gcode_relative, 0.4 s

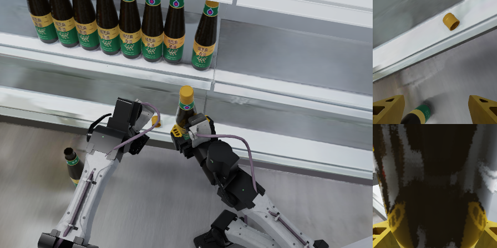R 270 -179 381, 100 3 -9, 4 -99 16, 61. L 345 -30 308, 52 -29 -80, -76 -59 -29, 60. Camera -130 81 1108, 46 -30 -84, -41 -91 10

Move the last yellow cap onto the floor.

T1 G91 G1 X-12.1 Y-27.8 Z37.5 A1.0 B-1.5 C-5.8 S20.6
T2 G91 G1 X17.9 Y-24.7 Z-20.5 A-3.2 B0.7 C7.1 S60.3
